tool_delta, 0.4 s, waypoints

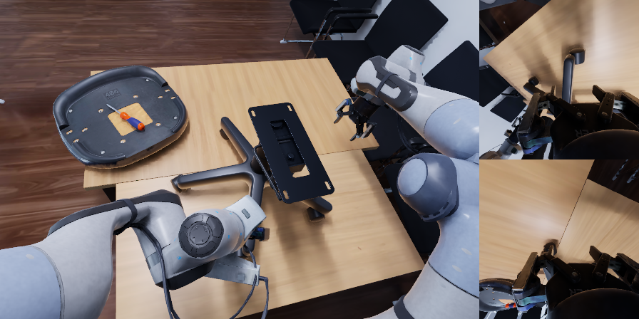R 483 764 642, -20 97 -11, 53 1 -85, 87. L 99 736 239, 32 89 31, -94 28 17, 88. Camera 912, 10 84 54, 99 -12 0

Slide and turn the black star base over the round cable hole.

R496500501501498498501 L503508499498502498500
